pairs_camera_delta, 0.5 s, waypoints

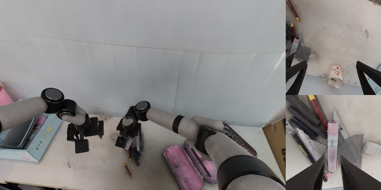R -63 209 855, 2 71 70, -95 -21 24, 28. L -220 178 708, 2 71 71, -98 14 -11, 89. Camera 792, -2 -71 -70

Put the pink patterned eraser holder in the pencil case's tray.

R: position x=+1 y=+19 z=+17 rotation rx=-0.3 ry=-0.3 rz=-0.2 grip=-1 | L: position x=+0 y=+0 z=+0
